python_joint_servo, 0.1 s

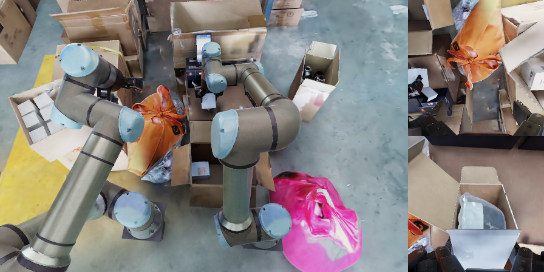R joints 102 -66 92 -116 -90 183, 577 15 430, 0 0 -100, 18 -98 0, 67. L joints 72 -127 113 -105 -82 -16, 374 307 732, 49 0 -87, 0 100 -1, 88. Camera -178 -3 1403, 49 2 -87, 7 -100 1
right.servo_j([1.786, -1.151, 1.607, -2.025, -1.566, 3.188])
right.gripper.move(0.067)
left.servo_j([1.249, -2.223, 1.971, -1.825, -1.426, -0.275])
left.gripper.move(0.088)

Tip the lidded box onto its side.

right.servo_j([1.781, -0.977, 1.301, -1.611, -1.549, 3.217])
right.gripper.move(0.065)
